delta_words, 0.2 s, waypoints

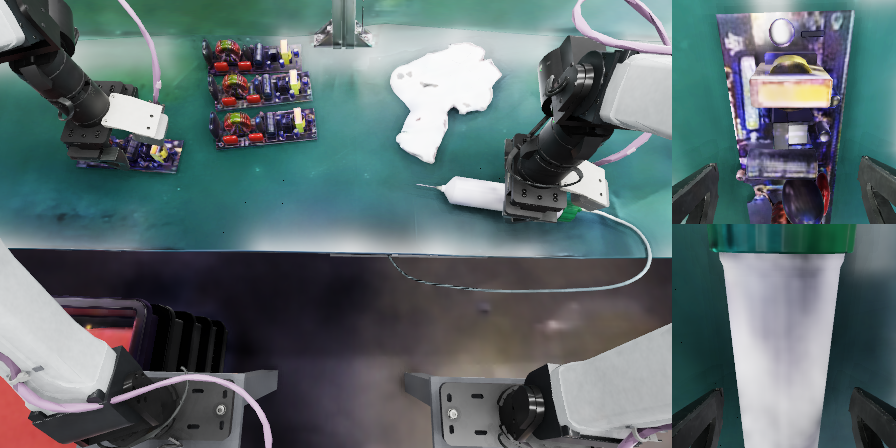R 257 534 225, 2 100 -3, -18 -2 -98, 66. L -347 533 323, 3 100 0, -7 0 -100, 73. Camera 567, -2 95 33, 100 2 0

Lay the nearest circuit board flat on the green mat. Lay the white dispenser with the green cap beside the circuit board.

R left 1 down 9 away 4 tipaway 1 cw 1 tipleft 2 open 1 L left 1 down 13 near 1 tipleft 1 close 1
